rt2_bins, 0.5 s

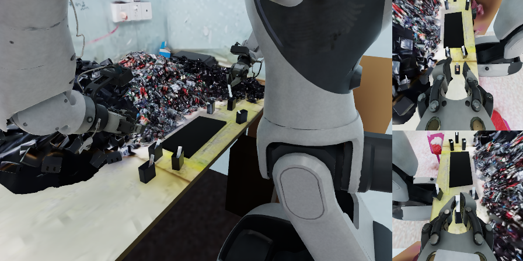R 280 -245 125, 3 91 -42, 100 -3 0, 9. L 286 287 179, -4 -83 -55, -100 4 0, 23. Camera -111 654 472, 45 -73 -51, -85 -53 0

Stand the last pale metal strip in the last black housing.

0 129 118 120 128 128 127 255 128 128 128 128 128 128 203
